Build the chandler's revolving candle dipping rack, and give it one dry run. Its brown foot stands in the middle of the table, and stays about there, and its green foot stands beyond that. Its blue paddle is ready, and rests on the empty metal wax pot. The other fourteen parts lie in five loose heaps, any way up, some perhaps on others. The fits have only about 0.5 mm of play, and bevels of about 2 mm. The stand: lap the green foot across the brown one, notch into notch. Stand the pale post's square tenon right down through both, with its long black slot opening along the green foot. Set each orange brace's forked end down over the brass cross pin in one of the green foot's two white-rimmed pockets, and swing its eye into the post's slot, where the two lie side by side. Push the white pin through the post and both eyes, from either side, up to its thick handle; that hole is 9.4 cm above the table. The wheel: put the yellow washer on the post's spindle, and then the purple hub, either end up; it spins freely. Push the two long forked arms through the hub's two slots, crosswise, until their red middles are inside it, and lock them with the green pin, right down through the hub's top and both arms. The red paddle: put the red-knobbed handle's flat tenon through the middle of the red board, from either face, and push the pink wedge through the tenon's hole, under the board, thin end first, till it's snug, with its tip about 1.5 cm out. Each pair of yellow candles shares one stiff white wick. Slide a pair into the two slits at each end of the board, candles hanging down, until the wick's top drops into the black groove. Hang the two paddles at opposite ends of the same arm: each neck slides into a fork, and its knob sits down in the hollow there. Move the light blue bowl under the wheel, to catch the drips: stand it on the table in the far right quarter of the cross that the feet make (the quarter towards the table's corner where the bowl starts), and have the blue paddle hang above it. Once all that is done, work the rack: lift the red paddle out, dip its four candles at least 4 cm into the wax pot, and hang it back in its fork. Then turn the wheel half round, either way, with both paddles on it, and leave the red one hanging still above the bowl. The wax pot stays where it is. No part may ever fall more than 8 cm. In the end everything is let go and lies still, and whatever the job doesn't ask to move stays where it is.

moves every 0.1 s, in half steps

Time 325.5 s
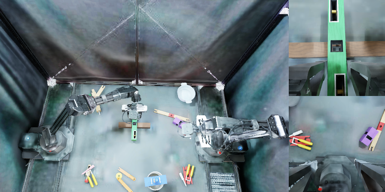C565 R569750309486599501503501400061 L491802346499587450600500498030

L495512506
L496512504
L496516504
L495514506
L498516504
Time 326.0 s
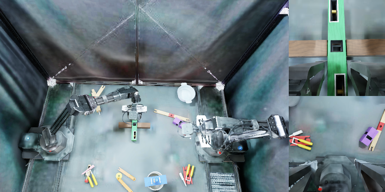C565 R569750309486599501503501400061 L491805346499586450600500498030

L496516504
L496512504
L496512504
L495514506
L498510502
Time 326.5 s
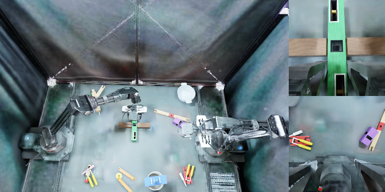C565 R569750309486599501503501400061 L491807346499586450600500498030

L500506498500500500490
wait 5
L500502500500500500514
L498502498500500500512
L500502500500500500510
hold
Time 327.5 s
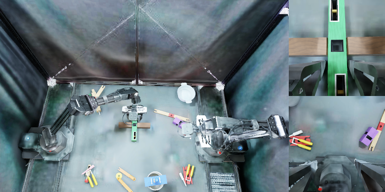C565 R569750309486599501503501400061 L491808346499587450600500498040

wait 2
L500486504
L499474508
L496454516
L495434526504500496500
L470420535513506493500
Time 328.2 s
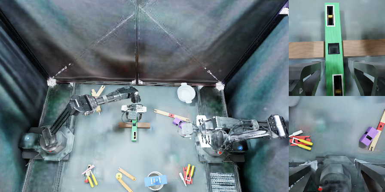C565 R569750309486599501503501400061 L489804346496586449600501495041

L443414544521510490500
L420432545521510492500
L413454545521508494500
L415466537519508494500
L443474524515506496500
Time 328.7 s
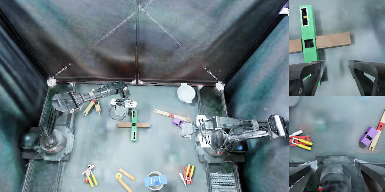C565 R569750309486599501503501400061 L475794353496592460599498486041

L443478522515506496500
L431482522515508496500
L420480529517510494500
L443484526513506495500
L441488524512504497500
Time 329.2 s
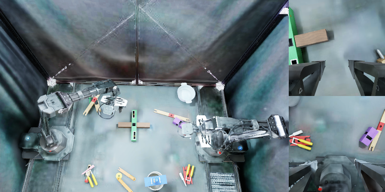C565 R569750309486599501503501400061 L461791357497595469598497479041

L431490524514506498500
L418488527517508496500
L439490523513506495500
L439494521512506497500
L429498522512508497500
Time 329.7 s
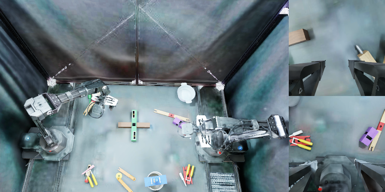C565 R569750309486599501503501400061 L447789360498597478596496472041

L416498527514508498500
L439498523512504497500
L439504521512506497500
L429508522514510498500
L419508525516510498500
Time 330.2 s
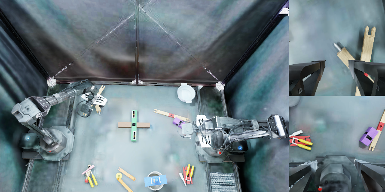C565 R569750309486599501503501400061 L433790364500599487593496464041

L439506521512506499500
L448514516510504499500
L452520513510506499500
L452522515510506499500
L458518513510504499500
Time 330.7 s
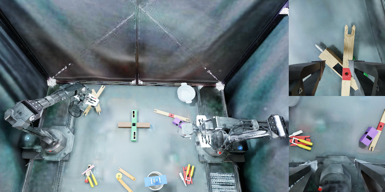C565 R569750309486599501503501400061 L423792367502600495591496459041

L464516512508504501500
L473512507
L479514504
L483518504502500500500
L485520504
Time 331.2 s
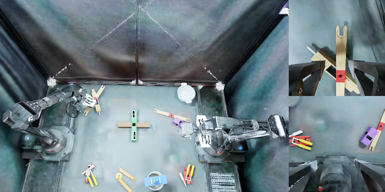C565 R569750309486599501503501400061 L419794368502600498590497457041

L485520504502500500500
L486522502
L488520503
L490516501
L490512501
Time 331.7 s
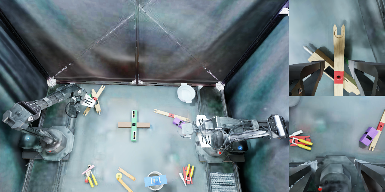C565 R569750309486599501503501400061 L418796369504600500590497456041

L490512499
L490512499
L490512499
L492508501
L496506502
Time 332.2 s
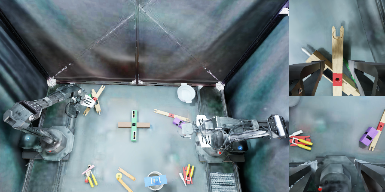C565 R569750309486599501503501400061 L417797369503600499590497457041

hold
hold
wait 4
L500504500
L500510498
L500510500
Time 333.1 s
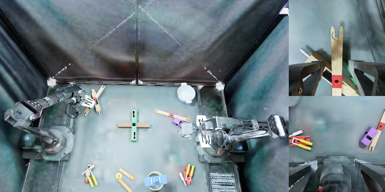C565 R569750309486599501503501400061 L417799369502600499590498457041

L500512500
L500514500
L500512498
L500512498
L500514498
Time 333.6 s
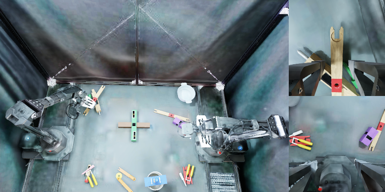C565 R569750309486599501503501400061 L417802369502600499590498457041

L502512500
L500512498
L502510500
L500508498
hold
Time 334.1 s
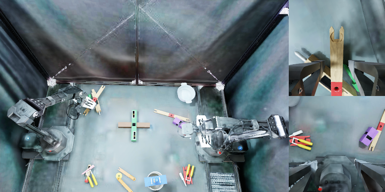C565 R569750309486599501503501400061 L417804369502600499590498457041

hold
hold
L502500500502500500460
L502500498502500500460
L502500498500502500474
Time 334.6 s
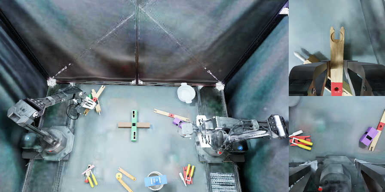C565 R569750309486599501503501400061 L417804369502600499590498457021

L500500498500500500480
L500498500500500500480
L500500498500500502480
hold
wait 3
L502486500
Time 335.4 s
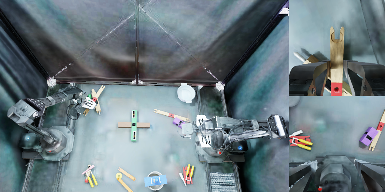C565 R569750309486599501503501400061 L417804368501600499590498457021

L500474500
L505458494
L511446491
L522458468
L526476447
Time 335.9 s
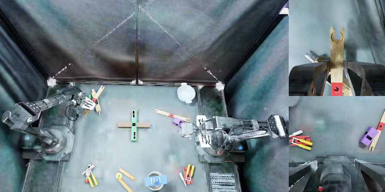C565 R569750309486599501503501400061 L418797363501600498590499457021

L522490444
L519500438
L518504432
L523506424
L515504451
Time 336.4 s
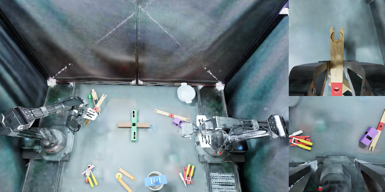C565 R569750309486599501503501400061 L423798348500600499590499457021

L515504451
L517506441
L523508424
L516506449
L516508449
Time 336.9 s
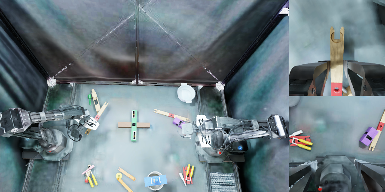C565 R569750309486599501503501400061 L426799336500600499590500457021

L517508441
L523510424
L516506449
L516506449
L516508443
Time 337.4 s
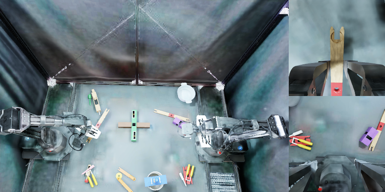C565 R569750309486599501503501400061 L429800323500600500590500457021

L520510430
L514510451
L512516463
L512518469
L512520467
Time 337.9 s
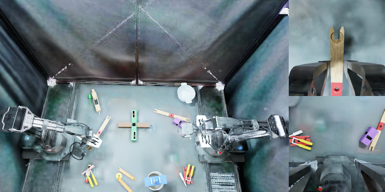C565 R569750309486599501503501400061 L432803313500600500590500457021

L511516471
L508514479
L506514487
L505516494
L504518496
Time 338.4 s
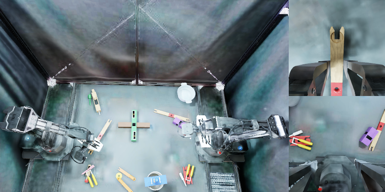C565 R569750309486599501503501400061 L433806309500600500590500456021

L502520498
L500520496
L500514498
L500508500
L500506500
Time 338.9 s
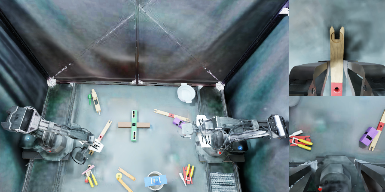C565 R569750309486599501503501400061 L433808308500600500590500456021

L500504502
L500502500
hold
hold
L498502500500500500514
L500502502500500500513
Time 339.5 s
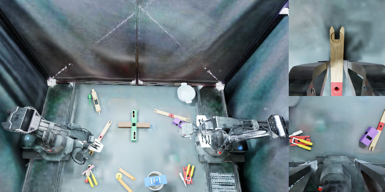C565 R569750309486599501503501400061 L433809308500600500590500456027

L500500500500500500511
hold
hold
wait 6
L500486500
L502472502
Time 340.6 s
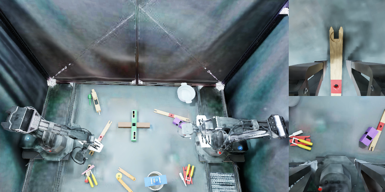C565 R569750309486599501503501400061 L432808308500600500590500456033

L502458514504496498500
L507450527508490497500
L508458555519482496506
L508470575525474497506
L509480559519480496500
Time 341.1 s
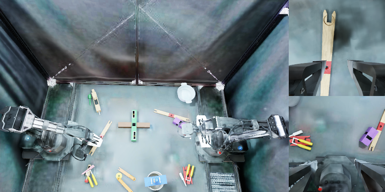C565 R569750309486599501503501400061 L431802317498599511594505467038

L509482563521480496505
L508482573525476495505
L507484563521480494500
L507484567523480496506
L507484577527476497505
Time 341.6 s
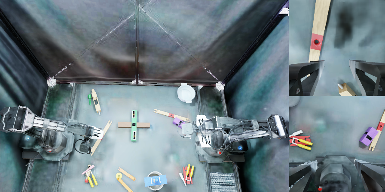C565 R569750309486599501503501400061 L431799330497596526599507485046

L507486565522480498500
L507486567523480496500
L505486577525476497500
L505488567520480498500
L504486569522480498500
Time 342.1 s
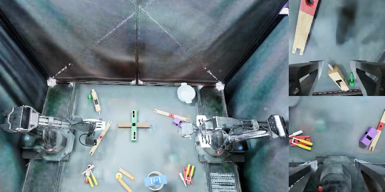C565 R569750309486599501503501400061 L430798344492591541600508503047

L505484577527476497500
L507486565523480496500
L504486569522480498500
L504484573524478499500
L503486567522478498500
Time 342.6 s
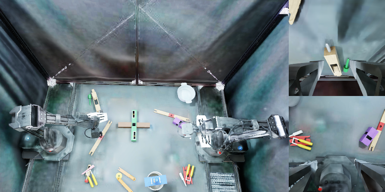C565 R569750309486599501503501400061 L429796358484583554598505521047

L503490559520482498500
L506492553518486498500
L505492549514488498500
L503492543512490497500
L504492535510492497500
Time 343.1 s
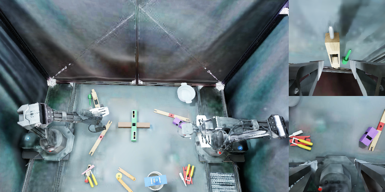C565 R569750309486599501503501400061 L428796367478577560595502532047

L505498527508496499500
L506500521506496499500
L504504521
L506504519
L504506521504498496500
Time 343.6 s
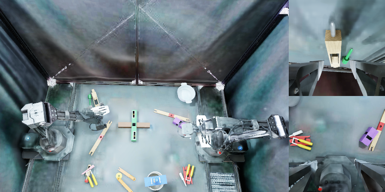C565 R569750309486599501503501400061 L428797370477575562594501534047

L506502517
L507498513
L507494509
L505494507
L505494507
L505492507
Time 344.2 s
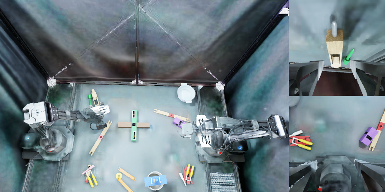C565 R569750309486599501503501400061 L428798371477575563594500534047

L505494507
L504496504
L504496502
hold
hold
L500504504
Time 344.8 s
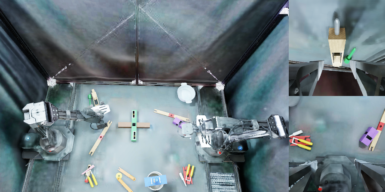C565 R569750309486599501503501400061 L428798372477574563594500534047

L497510506
L497514506
L498516504
L496518504
L496518504
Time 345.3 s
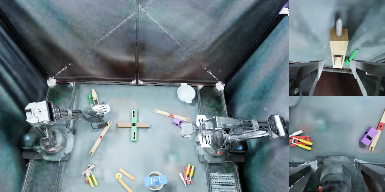C565 R569750309486599501503501400061 L429800374478574563594499534047

L494520503
L494520503
L492520501
L492520501
L492520503
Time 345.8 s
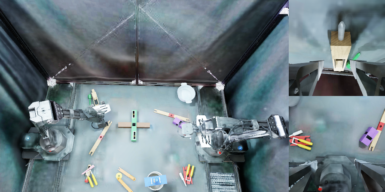C565 R569750309486599501503501400061 L429802375478574564594498534047

L490520501
L490520501
L490520501
L490520501
L488518501
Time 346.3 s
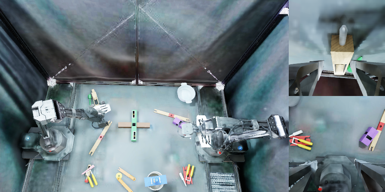C565 R569750309486599501503501400061 L429805376478574564594498534047

L488518499
L490514497
L491510495
L489508495
L489508495
L489508495
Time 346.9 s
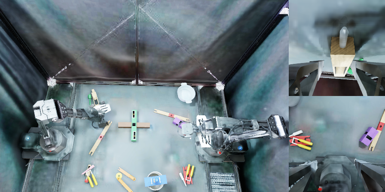C565 R569750309486599501503501400061 L428806377478574564594498534047

L489508495
L492506495
L494504497
hold
hold
hold
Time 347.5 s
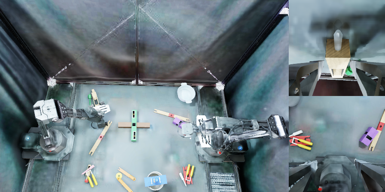C565 R569750309486599501503501400061 L427807376478574563594499534047

L500500500500500502460
L502500500500500500460
L500500500500500500467
L500500500500500500473
L502500500500500500473
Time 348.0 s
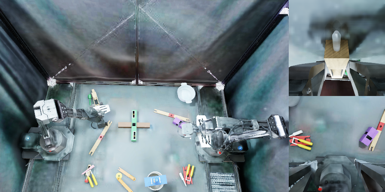C565 R569750309486599501503501400061 L427807376477574563594499534028

L502500500500500500473
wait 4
L502484500
L502470500
L510452499496500498490
L518436498494500495490
L536440486481504492490
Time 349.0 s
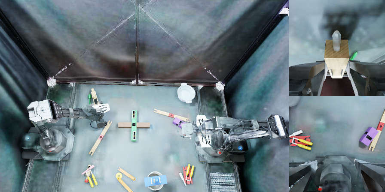C565 R569750309486599501503501400061 L427802375476576561594503534027

L551446478471504489490
L564452469463504488490
L570454468459504485490
L572454464457504485490
L572454464455504485490
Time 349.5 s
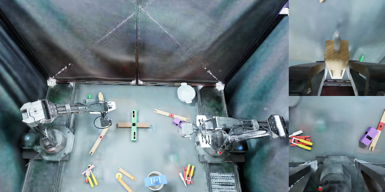C565 R569750309486599501503501400061 L440794367483593533596508526027

L574452464455504485490
L574454464455504485490
L573460462455504487490
L573460462455506489490
L573458462455506489490
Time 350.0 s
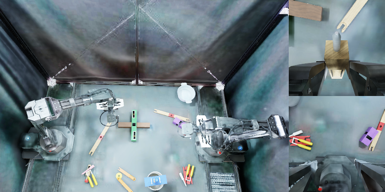C565 R569750309486599501503501400061 L454787360490599504598509519027

L573458462455506489490
L573456462455506489490
L573456462455506487490
L571454462455508487490
L573452462455508487490
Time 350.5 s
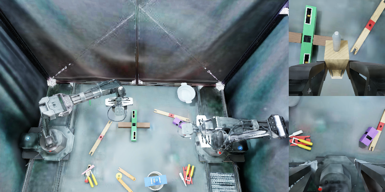C565 R569750309486599501503501400061 L470779350495594466599509511028

L573452462455508487490
L573450462453508487490
L569452461455508487490
L558454466461508488490
L547458473469506488490
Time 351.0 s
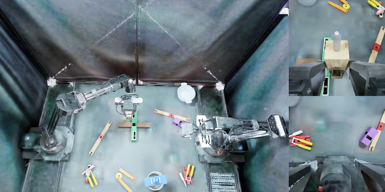C565 R569750309486599501503501400061 L483772343497578438600506503028

L541468478475504489490
L536474480479504490490
L530476485483502492490
L524478485485502492490
L517482490491502493490
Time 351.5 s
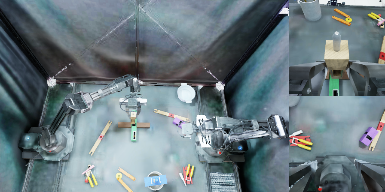C565 R569750309486599501503501400061 L489771339498569427600503500028

L513488493495502493490
L511494493497500494490
L509496493497500494490
L507496495499500494490
L505492494
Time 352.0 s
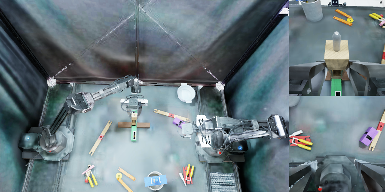C565 R569750309486599501503501400061 L490773339498568426600503500028

L503488494
L504486496
L503486494
L503484494
L505484494
L502486496
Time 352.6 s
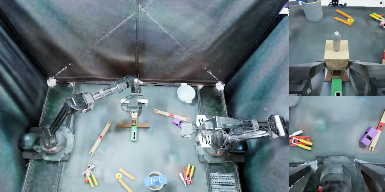C565 R569750309486599501503501400061 L491773339499567426600502500028

L502488496
L502488496
L500490498
L500490500
L500492498
